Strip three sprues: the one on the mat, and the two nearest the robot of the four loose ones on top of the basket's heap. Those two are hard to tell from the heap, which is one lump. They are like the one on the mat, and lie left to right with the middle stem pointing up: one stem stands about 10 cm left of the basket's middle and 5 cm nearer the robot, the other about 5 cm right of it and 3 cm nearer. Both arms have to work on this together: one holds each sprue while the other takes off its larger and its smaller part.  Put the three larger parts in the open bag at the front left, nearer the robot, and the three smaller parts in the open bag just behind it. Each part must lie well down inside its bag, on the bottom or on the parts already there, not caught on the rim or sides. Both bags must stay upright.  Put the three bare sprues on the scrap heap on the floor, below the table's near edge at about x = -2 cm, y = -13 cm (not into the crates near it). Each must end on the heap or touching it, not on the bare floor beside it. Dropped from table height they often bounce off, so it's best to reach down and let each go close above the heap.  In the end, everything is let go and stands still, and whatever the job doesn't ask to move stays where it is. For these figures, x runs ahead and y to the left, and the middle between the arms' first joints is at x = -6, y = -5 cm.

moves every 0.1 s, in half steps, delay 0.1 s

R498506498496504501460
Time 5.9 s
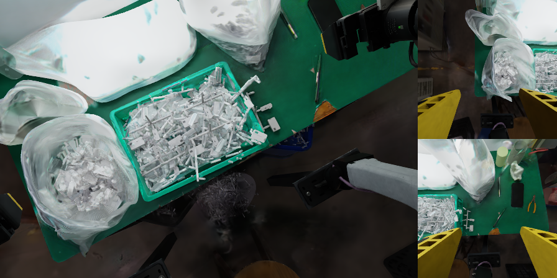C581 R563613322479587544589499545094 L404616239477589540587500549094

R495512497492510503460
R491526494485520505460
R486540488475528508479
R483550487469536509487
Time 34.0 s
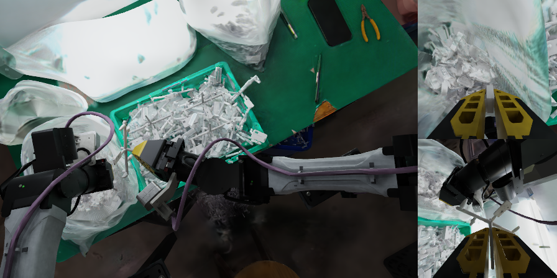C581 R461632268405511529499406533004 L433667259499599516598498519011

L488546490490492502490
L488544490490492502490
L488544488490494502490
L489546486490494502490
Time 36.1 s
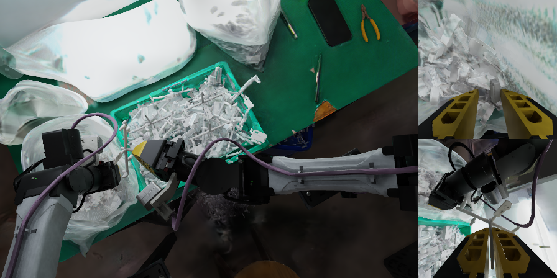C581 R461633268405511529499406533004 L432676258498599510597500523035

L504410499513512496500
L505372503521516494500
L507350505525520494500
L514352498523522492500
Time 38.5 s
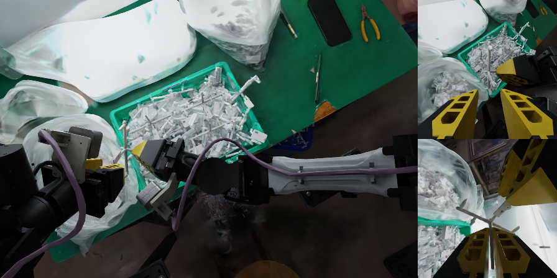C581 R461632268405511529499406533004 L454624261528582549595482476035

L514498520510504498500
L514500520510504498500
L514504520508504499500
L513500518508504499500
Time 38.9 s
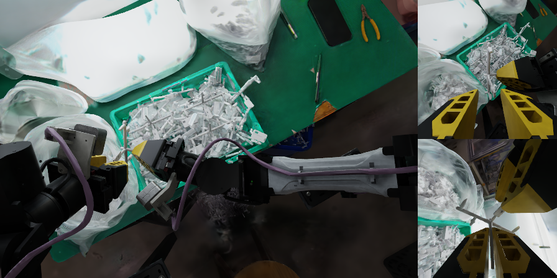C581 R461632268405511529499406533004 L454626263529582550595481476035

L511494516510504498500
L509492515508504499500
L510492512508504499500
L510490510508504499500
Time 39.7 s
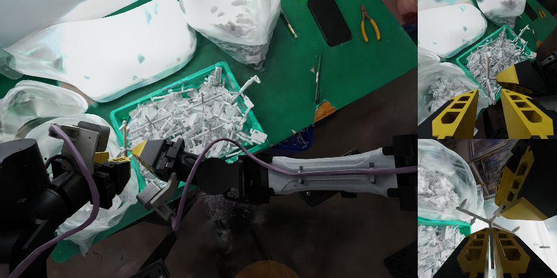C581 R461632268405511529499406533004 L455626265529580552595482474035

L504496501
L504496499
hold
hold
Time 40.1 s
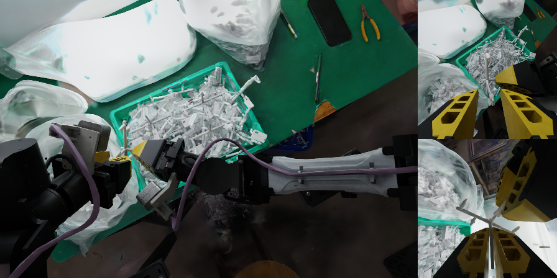C581 R461632268405511529499406533004 L456626265530580552595482474035

hold
hold
L500498500500500500465
L500498500500498500465
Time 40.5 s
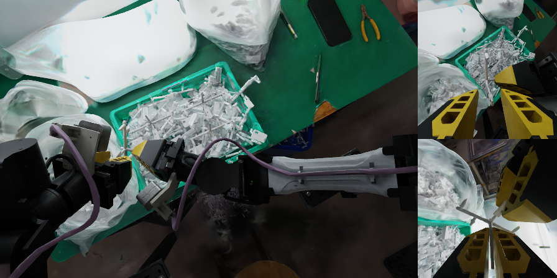C581 R461632268405511529499406533004 L456626265530580552595482473026

L500498500500500500484
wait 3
L497490494
L494482489
L491476483
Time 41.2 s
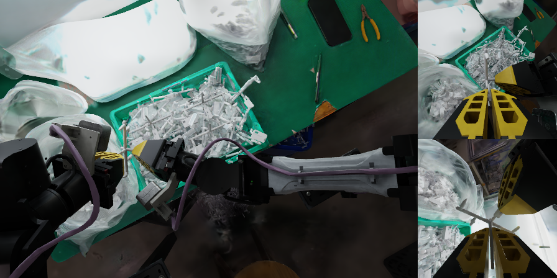C581 R461632268405511529499406533004 L456626265530580552595482473004

R502506500 L492474479
R504512501 L481466473498500500497
R505518503499504492497 L470456469498498502497
R528526497497504482497 L452474492494488513497
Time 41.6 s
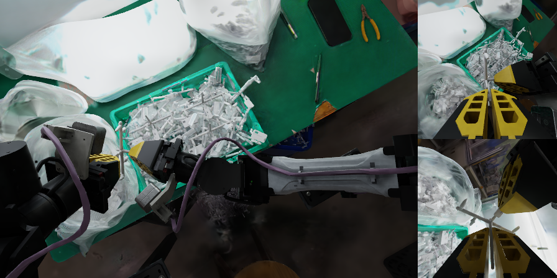C581 R460629267404508527502406533004 L455622263530580552595482474004

R549528489496504476497 L438498517492480524497
R570512473494500477497 L432536538483474531497
R583492465490498479497 L422556550480470536497
R587490454490496477497 L418552555483466540497
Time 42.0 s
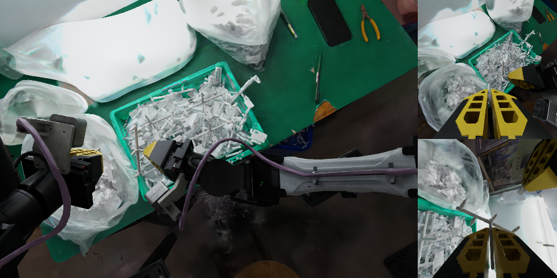C581 R468635267407522531489407534004 L447619266519583553598490481004

R590504456489496473497 L417540557487464543497
R590520458488498468497 L415530562492464544497
R592530459488498464497 L414528564493462544497
R592530459488498464497 L411530562492462544497
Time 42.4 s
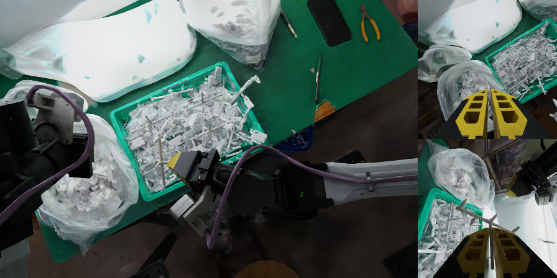C581 R481632261410534528478410538004 L438627275497589546600507494004

R593524461488498464497 L411530562492462544497
R593514461488500466497 L411528560492462544497
R591504462488500468497 L413528558492460544497
R591500462489500470497 L412528556492462544497
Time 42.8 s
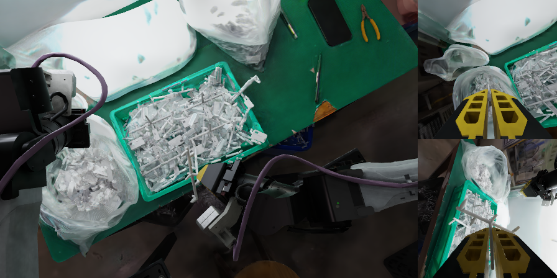C581 R495637255419552525460418541004 L427633285474588539596525508004

R593502463489502470497 L414530554492462544497
R593508465489502470497 L413532548491464540497
R594512467487502470497 L412534544490464538497
R594518469487502470497 L411538538490468534497
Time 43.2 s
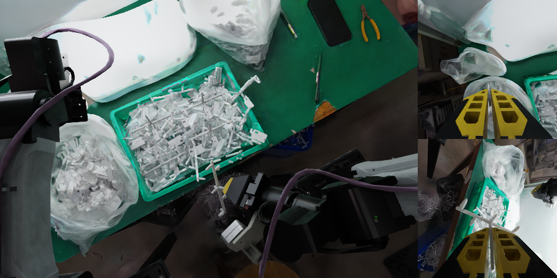C581 R508638249428566522447428544004 L418638296454583530589542519004

R592522470487504470497 L409544528487472531497
R588530470487504470497 L405552515486476523497
R585536473487504470497 L402556507485478517497
R560524481488504480497 L426540497488484512497
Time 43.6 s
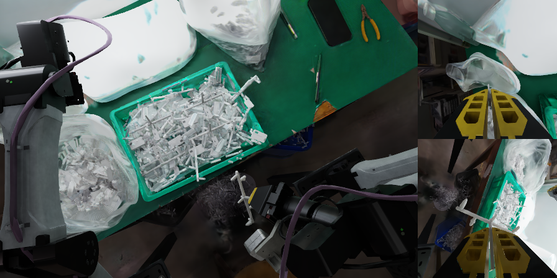C581 R522643244441578519435439546004 L408646303443579523582551526004

R549530481489502484497 L437536499490488510497
R542536483489502486497 L447532499490492510497
R541544479489500484497 L448534503491494508497
R532534484490500488497 L453532498491494508497
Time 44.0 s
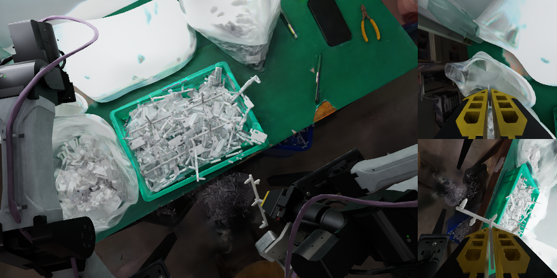C581 R529647242448584518431447549004 L401650305442579518580553529004

R526530485490498490497 L462524492491494508497
R520528484491498494497 L472512493493496507497
R520530484491496494497 L479510494493496507497
R515526483491496495497 L479510496493496507497
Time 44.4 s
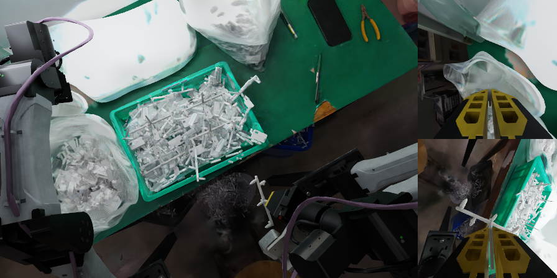C581 R532652242453587518428451550004 L398652305441579517580553529004

R511522484491496495497 L479510494493496507497
R509520482491496497497 L482512491493496507497
R509520482491496497497 L486510488493496505497
R509520482491496497497 L490506492494498503497
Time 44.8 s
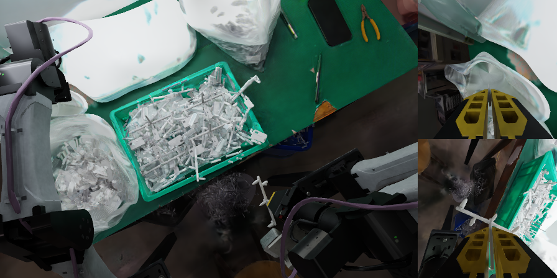C581 R534655242456588517427454550004 L397653305439578516578555529004

R505514483492498499497 L497508494
R503510483492498499497 L499508496
R502506486492496501497 L501504496
R502506486492496499497 L501502496
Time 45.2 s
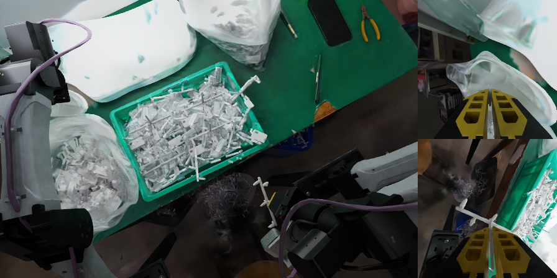C581 R534657241457589517427455551004 L395653305438577514577557529004

R504506487492496499497 L502502498
R504504487494496499497
R502504489494496501497
R501502492
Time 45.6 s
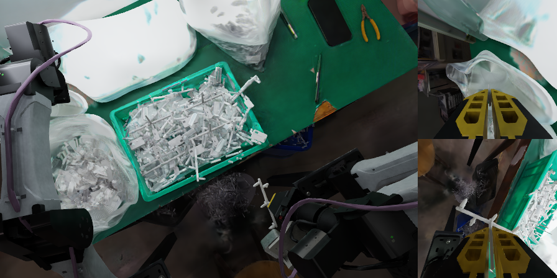C581 R535657240457589515426456551004 L396654304438578513577557528004

R501500496
hold
hold
hold
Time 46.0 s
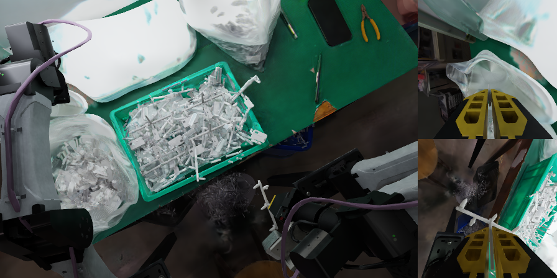C581 R535658239456589513426456551004 L396654304438578513577557528004

hold
R500514500 L488516500498498498497
R500528502502500498497 L473534499495496497497
R500552502501500496497 L459550497493494495497
R496566503499500494497 L451556498491494495497
R494578501497500494497 L454550504495494497497
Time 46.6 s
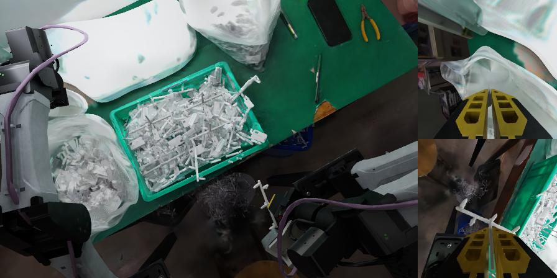C581 R536663240458590513425458551004 L391660303439579507577557527004

R491580497495500495497 L461542507497496496497
R487580496495500497497 L473530509
R485580495493500497497 L480522514
R483582495493500497497 L484514515506502499497
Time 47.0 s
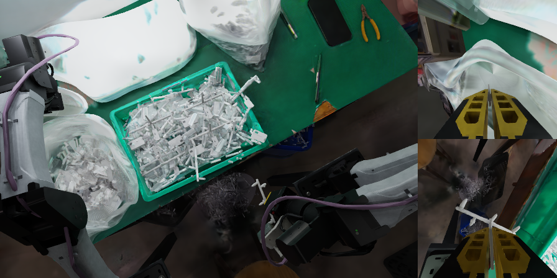C581 R537677241463592513423462551004 L384669301440580501577558527004

R483580495494500499497 L486514515508502499497
R483580493492498499497 L488520512506502499497
R481578493492498499497 L490526510
R479580494492498499497 L493520507
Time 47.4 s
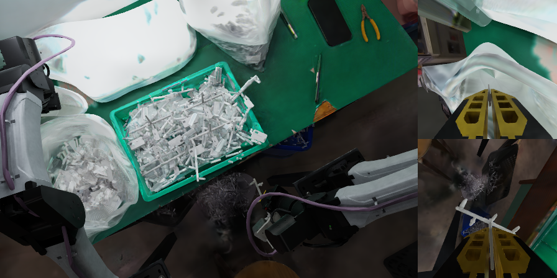C581 R538692241469594513421467551004 L382671302440580502577557528004

R478580492492498501497 L497514509
R478580490492498501497 L501510508
R476578490490500504497 L503508508
R472578491490500504497 L503508506
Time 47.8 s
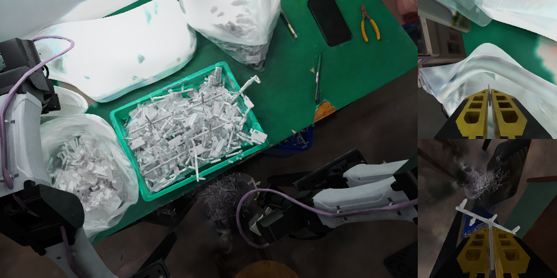C581 R539707242474596512419472551004 L381672303440580503577557528004

R472580491490500504497 L503508506
R474580490490500504497 L503508504
R474580490491498506497 L503504504
R472580491491498506497 L502504502
